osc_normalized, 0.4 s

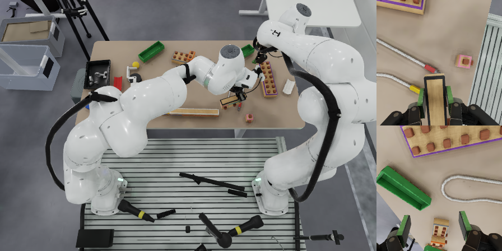R 610 -341 145, 21 25 -94, -97 17 -17, 74. L 374 -243 122, 4 -30 -95, -96 -28 5, 32. Camera -192 -1 1043, 41 1 -91, 0 -100 -1

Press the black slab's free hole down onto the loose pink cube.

[0.094, -0.096, -0.032, -0.159, 0.024, 0.295, -0.81, -0.260, -0.074, -0.127, 0.160, -0.009, -0.266, 1.00]
